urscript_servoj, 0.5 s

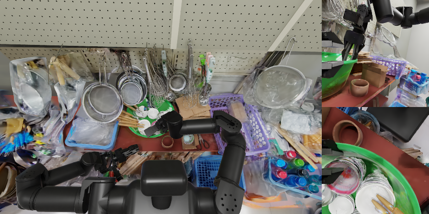R joints -93 -25 102 -115 -14 53 57, 410 9 146, 11 12 -99, 81 56 16, 23. L joints -14 92 -65 -128 -39 -13 38, 270 155 188, 48 -88 -3, -16 -5 -99, 27. Camera 7 10 1172, 49 0 -87, 2 -100 1
servoj([-1.6211, -0.4339, 1.7872, -2.0050, -0.2390, 0.9331, 0.9936]) # right
rq_move(199) # right
servoj([-0.2506, 1.6093, -1.1301, -2.2338, -0.6760, -0.2315, 0.6679]) # left
rq_move(192) # left

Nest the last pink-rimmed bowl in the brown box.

servoj([-1.6122, -0.4219, 1.7920, -1.9895, -0.2356, 0.9330, 0.9904]) # right
rq_move(255) # right
rq_move(194) # left
